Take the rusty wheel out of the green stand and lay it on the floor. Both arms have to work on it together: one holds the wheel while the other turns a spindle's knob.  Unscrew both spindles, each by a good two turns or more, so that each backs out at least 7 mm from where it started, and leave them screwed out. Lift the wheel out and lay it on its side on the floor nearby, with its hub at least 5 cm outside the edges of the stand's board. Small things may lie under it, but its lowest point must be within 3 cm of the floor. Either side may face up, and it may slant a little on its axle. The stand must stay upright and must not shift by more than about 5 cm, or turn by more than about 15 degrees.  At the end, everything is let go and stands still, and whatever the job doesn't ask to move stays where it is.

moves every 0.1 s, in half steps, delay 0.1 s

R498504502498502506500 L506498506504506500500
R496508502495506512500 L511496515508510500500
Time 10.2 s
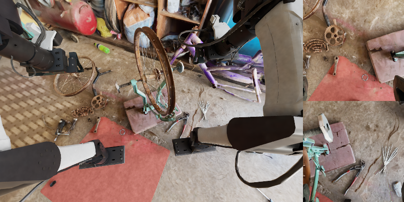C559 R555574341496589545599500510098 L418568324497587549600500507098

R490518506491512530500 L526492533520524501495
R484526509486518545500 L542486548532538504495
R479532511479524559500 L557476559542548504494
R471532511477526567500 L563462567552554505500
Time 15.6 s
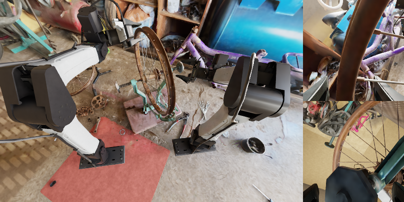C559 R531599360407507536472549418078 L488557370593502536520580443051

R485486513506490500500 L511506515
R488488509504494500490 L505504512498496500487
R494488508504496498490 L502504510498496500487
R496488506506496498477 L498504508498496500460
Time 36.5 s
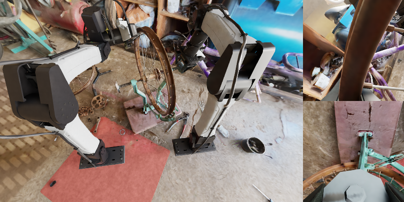C559 R536602359474596512536521409061 L489557374592503540522580444014

R486484535573496530490
R486480533573496530490
R486476531573496532490
R488472531573498530490
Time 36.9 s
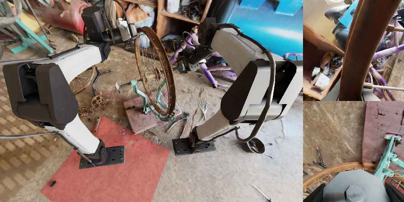C559 R535602361461582542531554422061 L489557374592503540522580444014

R489468529575498532490
R489464527577496532490
R491460526577498532490
R493454524579498530490
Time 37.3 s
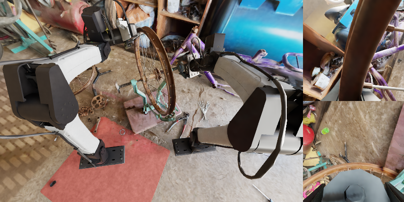C559 R535601363451558565521581445061 L489557374592503540522580444014

R493450520579498530490
R495450516579498530490
R495448512579498530490
R498450508577500530490
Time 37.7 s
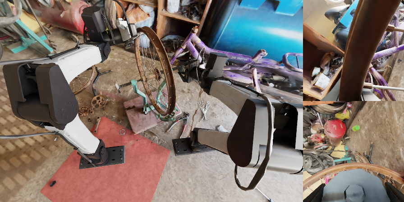C559 R534599364445526579508596474061 L489557374592503540522580444014

R498446502577500528490
R498466504557500523490
R498486506537502518490
R498488506519502511530
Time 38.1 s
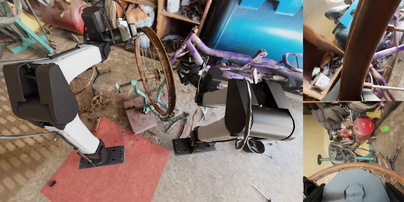C559 R534597364443497582496600501061 L489557374592503540522580444014

R500494508508504506530
R500490504504502504520
R500478500510502502500
R498474498510500500500
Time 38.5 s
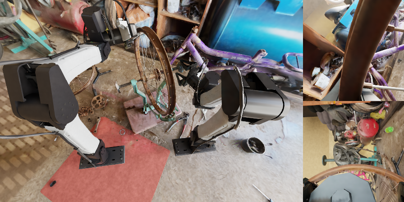C559 R534600366444497583493600499090 L489557374592503540522580444014

R498474498510500500500
R504500500490498494508
R512526503471496489508
R520528501449496477505
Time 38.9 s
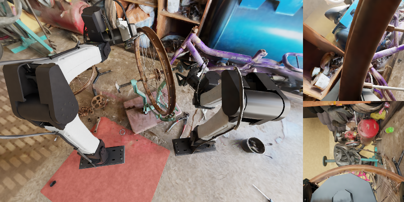C559 R534600366444500583494600496097 L489557374592503540522580444014

R526526499433496469500
R521530485418496464500
R513550471400496461500
R510564456384496460500
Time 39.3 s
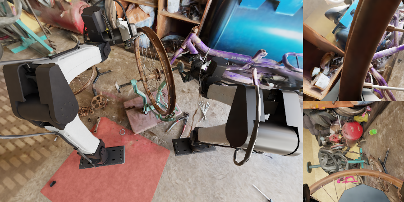C559 R538597369446524581507597476098 L489557374592503540522580444014

R509562444376498456500
R507546436374496452500
R503544430370494452500
R506548422366494451500
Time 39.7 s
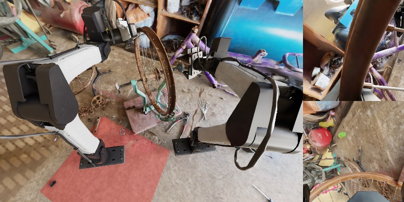C559 R540599370455561565520578441098 L489557374592503540522580444014

R508546412366496451500
R500538410374496454500
R494528408384496456500
R488522415412496466500
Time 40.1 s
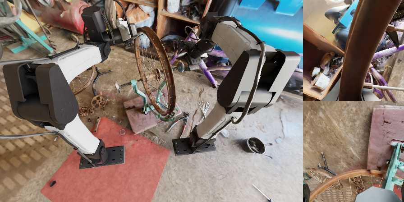C559 R538601368470592526535536413098 L489557374592503540522580444014

R486514427435500477500
R485506431454502490460
R485502437464502498460
R478500449474502507473
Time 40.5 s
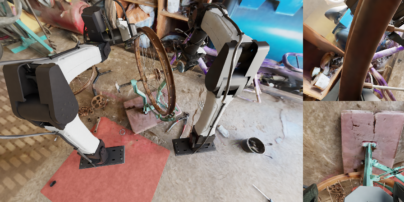C559 R541603363486599506538511408059 L489557374592503540522580444014

R467498468483502511494
R467498472485500513500
R465496474487500513500
R465496476487500513500
